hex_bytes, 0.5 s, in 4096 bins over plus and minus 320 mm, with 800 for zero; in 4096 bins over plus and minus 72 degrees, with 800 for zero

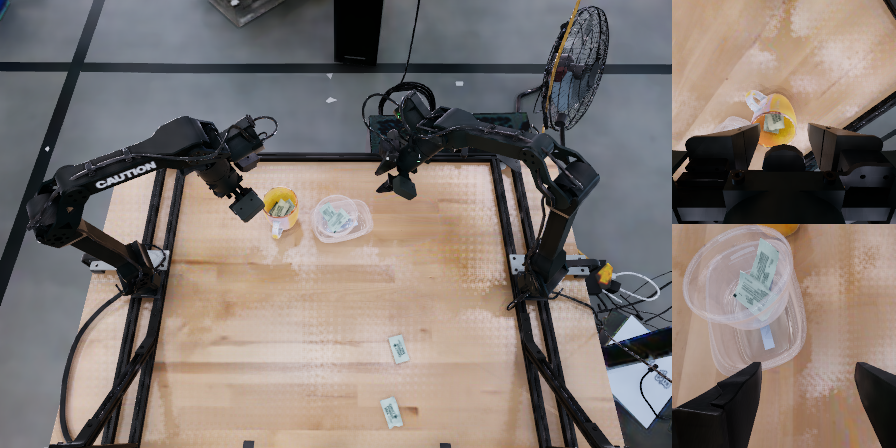R 107 913 537, -61 78 -13, -2 16 99, 49. L -209 836 450, 13 98 12, -67 0 74, 49. Camera 1039, 0 91 42, 100 0 0

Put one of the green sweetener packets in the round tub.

8008008008008008005F286081578B7FF7FA80560A
